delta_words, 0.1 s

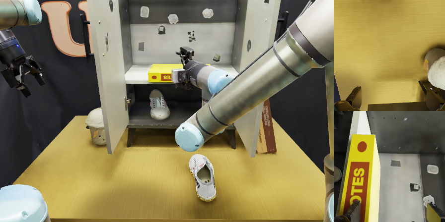R 40 197 907, -37 -1 93, 0 -100 -1, 88. L -455 243 771, 34 94 8, 6 -10 99, 87. Camera 591, -1 40 92, 100 2 0

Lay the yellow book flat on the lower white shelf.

R down 1 away 17 tipaway 0 close 1 L right 0 open 1
